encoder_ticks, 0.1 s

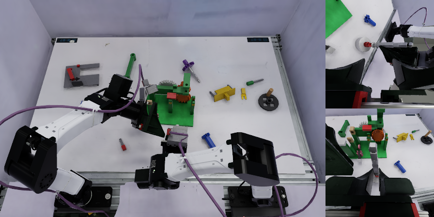R joints 87 107 72 -77 74 113, 173 -26 143, 95 -15 -28, -16 -99 1, 13. L joints -29 83 52 -25 54 -13, 195 38 163, -10 -87 -48, -50 -37 78, 83. Camera -155 3 955, 48 2 -88, 0 -100 -2
3038,3266,2862,1169,2889,3334,13,1717,2988,2645,1765,2659,1897,83

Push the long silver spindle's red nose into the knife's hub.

3038,3268,2862,1166,2885,3343,0,1717,2988,2645,1765,2659,1897,84
